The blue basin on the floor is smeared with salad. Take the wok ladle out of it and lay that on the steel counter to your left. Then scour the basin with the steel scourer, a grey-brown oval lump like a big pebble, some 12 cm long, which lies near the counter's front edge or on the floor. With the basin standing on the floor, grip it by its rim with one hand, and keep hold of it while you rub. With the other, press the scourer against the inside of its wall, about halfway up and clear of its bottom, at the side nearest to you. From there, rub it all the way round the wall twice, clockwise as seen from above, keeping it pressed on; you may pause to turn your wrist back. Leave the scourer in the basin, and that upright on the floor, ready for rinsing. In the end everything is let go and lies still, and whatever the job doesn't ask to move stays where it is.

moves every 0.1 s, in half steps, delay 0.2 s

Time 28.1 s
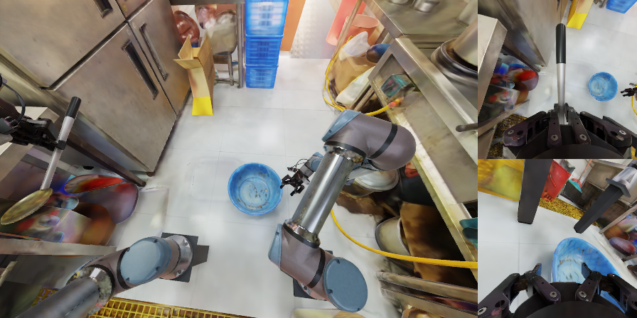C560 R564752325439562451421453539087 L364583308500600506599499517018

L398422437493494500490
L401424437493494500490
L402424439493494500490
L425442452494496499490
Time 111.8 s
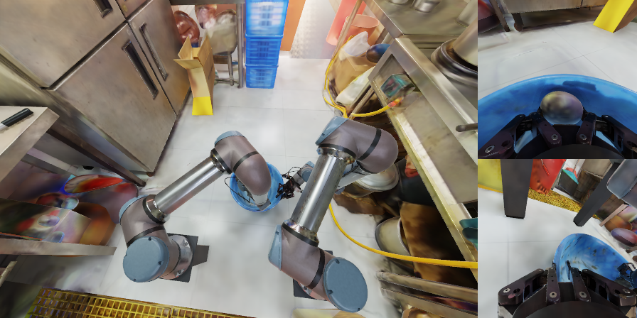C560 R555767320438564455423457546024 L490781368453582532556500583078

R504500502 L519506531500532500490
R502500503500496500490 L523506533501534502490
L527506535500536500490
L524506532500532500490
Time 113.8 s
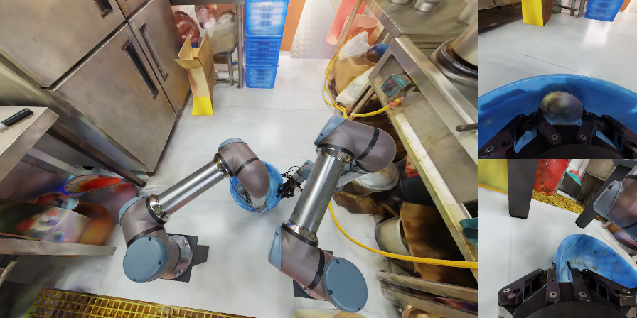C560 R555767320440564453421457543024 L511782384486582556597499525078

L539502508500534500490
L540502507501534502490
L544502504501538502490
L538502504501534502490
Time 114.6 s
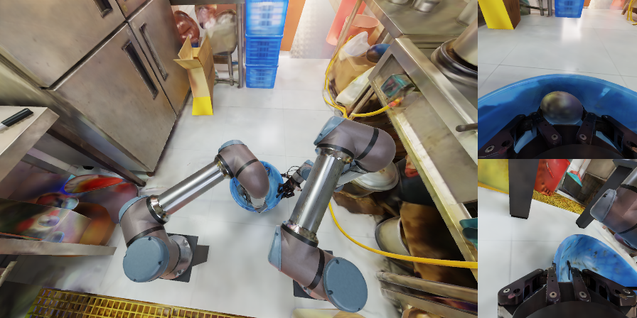C560 R555767320440564452420457542025 L521782385503582558600500496078

L539502495500534500490
L541502494500536500490
L544502491500538500490
L537502492500534500490
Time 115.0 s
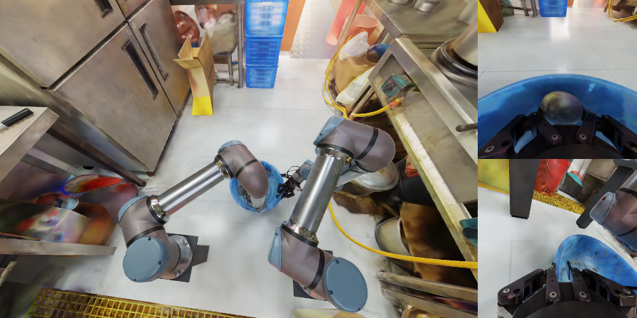C560 R555767320440564452420457541025 L526782384511582556598500481078

L538502491500534500490
L539502488500536500490
L542502485500538500490
L537502486502532499490
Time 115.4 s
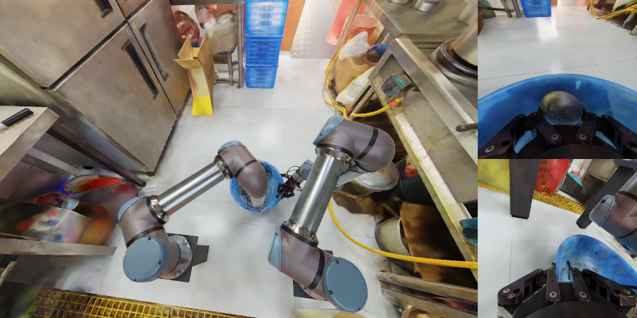C560 R555767320440564452420457541025 L531782383519582554594500467078

L538502484502534499490
L538502481500536500490
L540502477500538500490
L534502482500534500490
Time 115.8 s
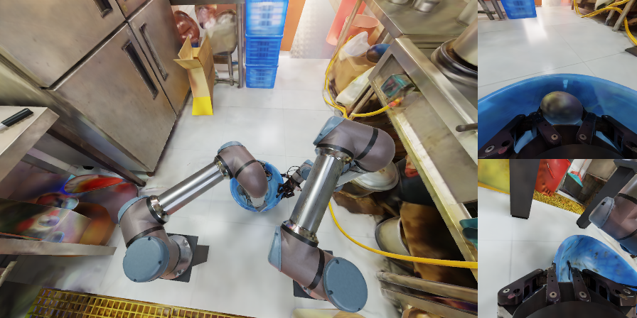C560 R555767320440564452420457541025 L536782382527582551589500454078

L534502479500534500490
L534500476500536500490
L536500472500538500490
L532500476500534500490
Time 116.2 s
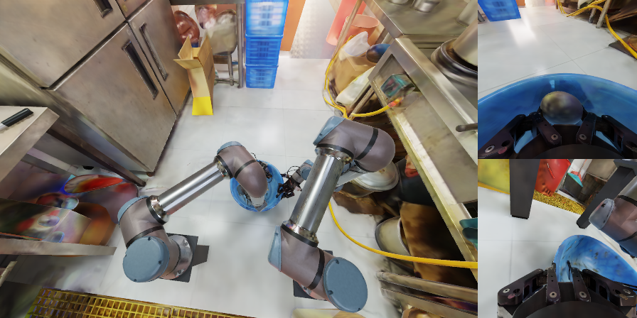C560 R555767320440564452420457541025 L540782379534582546581500441078

L532502473500534500490
L530502470500536500490
L532502466500538500490
L528502471500534497490
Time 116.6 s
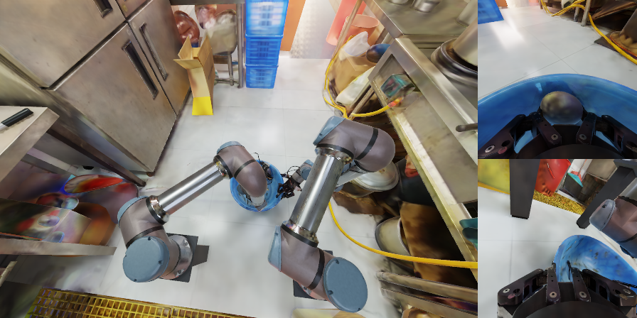C560 R555767320440564452420457541025 L544782376540582541571500430078

L528502468500534497490
L527502466500536497490
L529502462500538500490
L524500466500534500490
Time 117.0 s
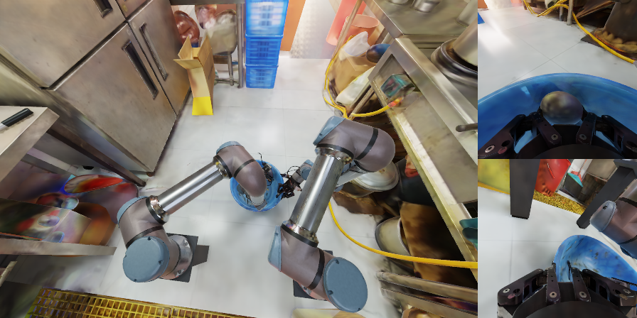C560 R555767320440564452420457541025 L548782372546582535560500420078

L522500463500534500490
L522500460500534500490
L522500460500536500490
L520500464500534500490
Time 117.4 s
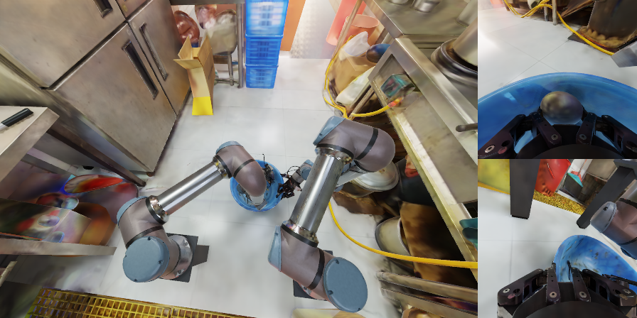C560 R555767320440564451420457541025 L551782368551582527548500412078

R500500500500502500490 L519500460500536500490
L518498458500536500490
L519498455502538499490
L515498461502534499490
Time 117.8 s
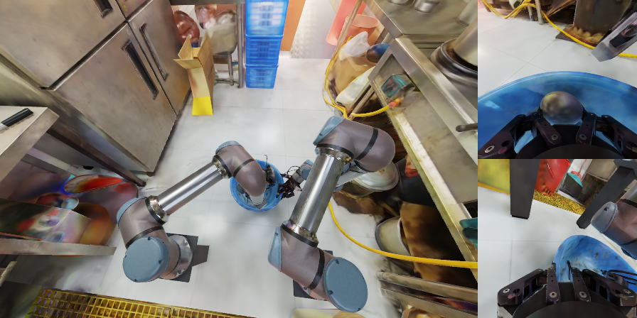C560 R555767320440564451420457541025 L553783363554582520534500406078

R500500500500504500490 L514500459500534497490
L510500457499536498490
L510502454499538498490
L508502458500534500490
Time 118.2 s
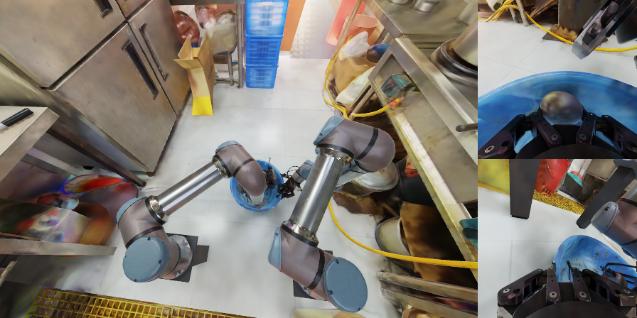C560 R555767320440564452420457542025 L555783358557582512520500402078

L505502458500534500490
R500500503500504500490 L504502456500536500490
L502502453500538500490
L501502456500534500490
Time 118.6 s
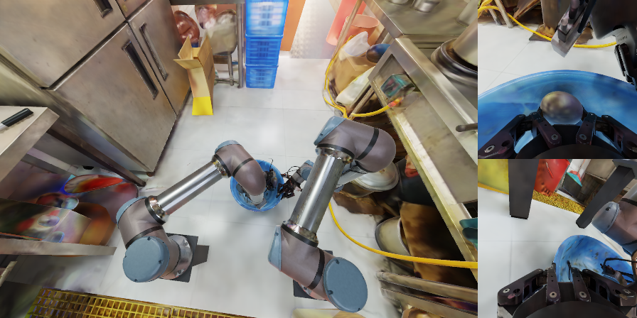C560 R555767320440564452420457542025 L556783353558582503506500400078

L499502456500534500490
R500500503500504500490 L497502454500536500490
R498500501500506500490 L495502451500536500490
L494502456499534498490
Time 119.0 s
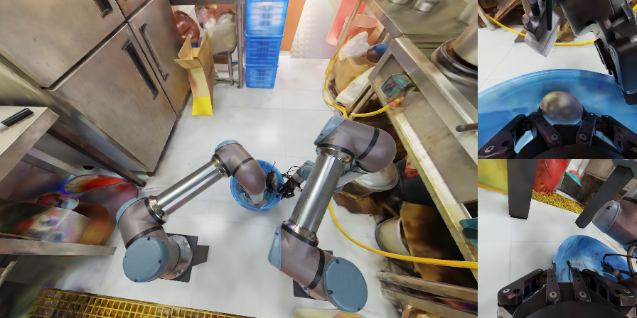C560 R555767320440564452421457543025 L556784348557582495491500400078

L491500456499534498490
R501500502503506500490 L490500455499536498490
L489498453500536500490
L489498456500534500490
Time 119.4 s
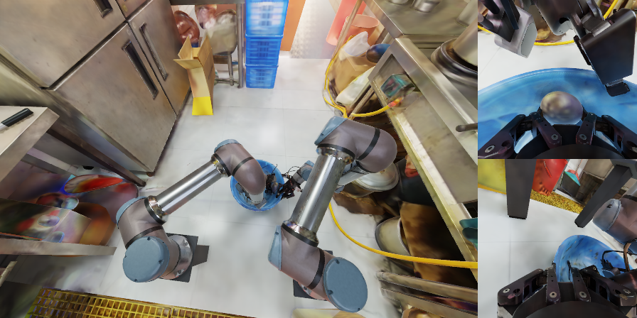C560 R555767320439564453421457544025 L555784342556582486476500403078

R500500503500506500490 L486498455500534500490
L485498454500536500490
R501500504500506500490 L483498452500538500490
L483498455499536498490
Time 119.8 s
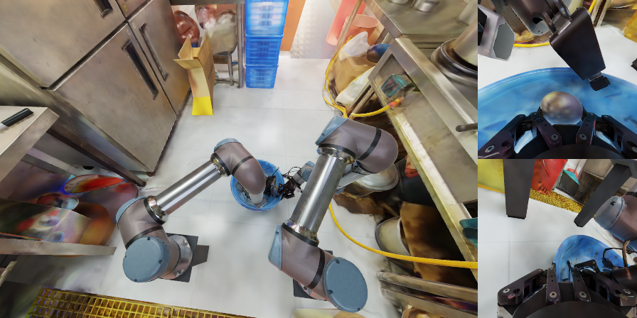C560 R555767320438564455422457545025 L553784337553582479463500407078

R500500503500506500490 L481498456499536498490
R500500503502506499490 L479500456499536498490
R500500503502508499490 L474500457499536498490
R500500503502508499490 L474500460500534500490
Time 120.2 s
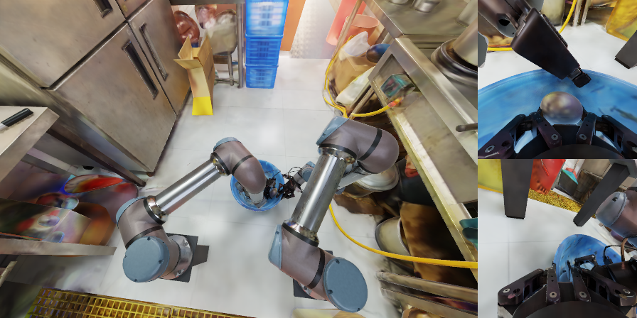C560 R555767320437564455423457547025 L551784332549582471449500414078

R501500504500506500490 L471498459500534500490
R501500504 L471496459500534500490
R501500504 L468496459500534500490
R501500504501504502490 L468496459499536498490
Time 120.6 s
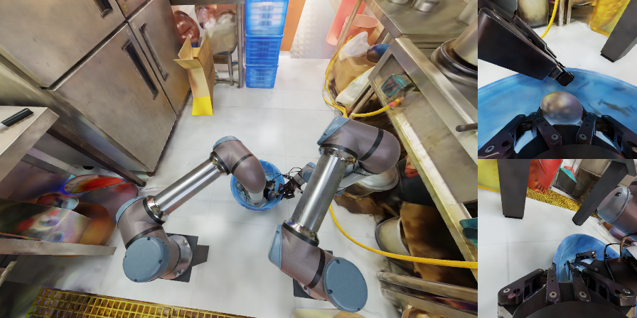C560 R555767320436564457424457549024 L548784327545582464437500422078

L467496460499536498490
L464496460499536498490
L462496461499534498490
L462494461500534500490
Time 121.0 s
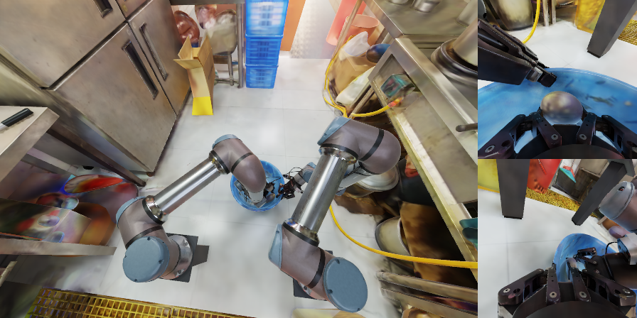C560 R555767320436564457424457549024 L544784323539582458427501432078

L470496468498526501490
L468496469498528501490
L467496470498528501490
L462496471500532500490
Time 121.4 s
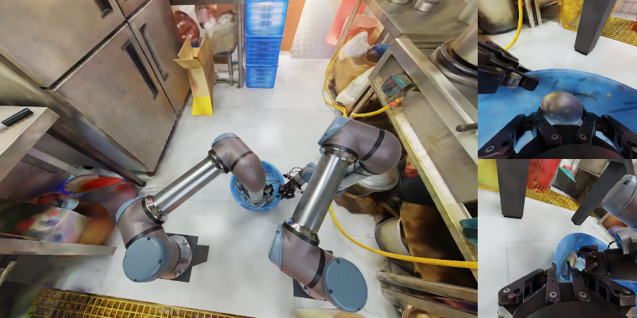C560 R556767320436564458424457549024 L540783319534582454419501442078

L458496469500532500490
L466498476500526500490
L464498477500526500490
L463498475498528501490
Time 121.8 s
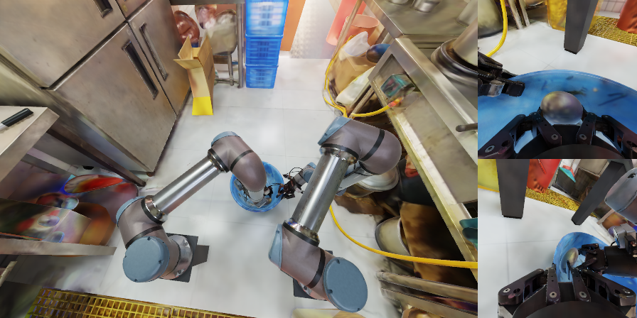C560 R556767320436564458425457549024 L535783316527582450412501453078

L459498476498530501490
L455496474498534501490
L464498480497526500490
L463498481499528498490
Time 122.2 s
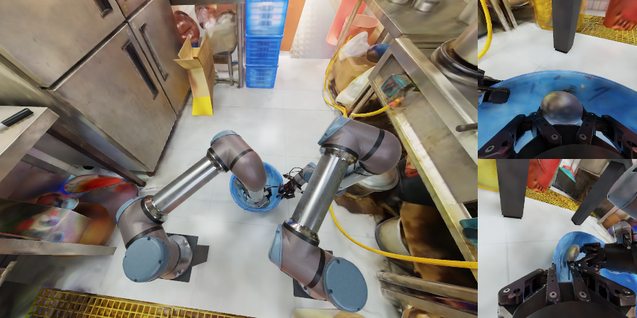C560 R555767320436564458425456549024 L531783314521582447407500463078

L461500482499528498490
L457500483500532500490
L454500483498532501490
L451500482498534501490
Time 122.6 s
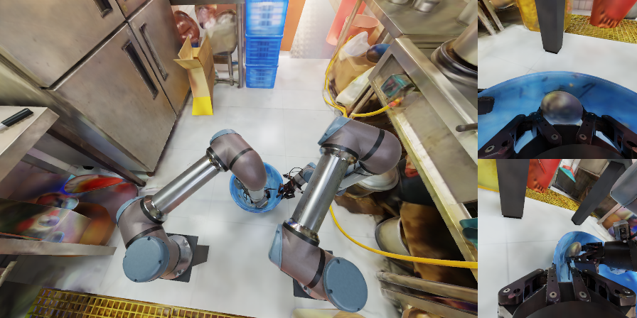C560 R555767320436564458425456549024 L527782312515582445403501474078

R498500501500500500490 L449500483498536501490
L448500485498536501490
L449502486498536501490
L449502489498536501490
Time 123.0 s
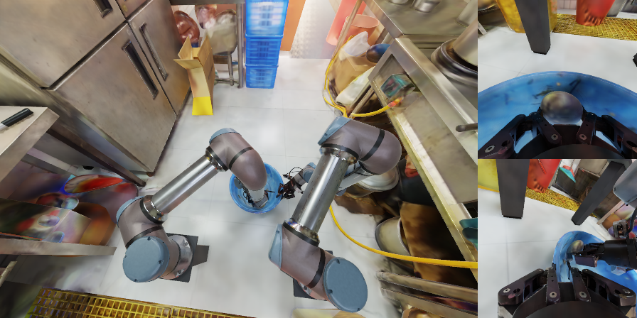C560 R555767320436564458425456549024 L521782311507582443401501489078

R500500503502498499490 L448502492500536500490
R501500504 L447500493500536500490
R501500504 L450500493500534500490
R501500504 L449500496498536501490
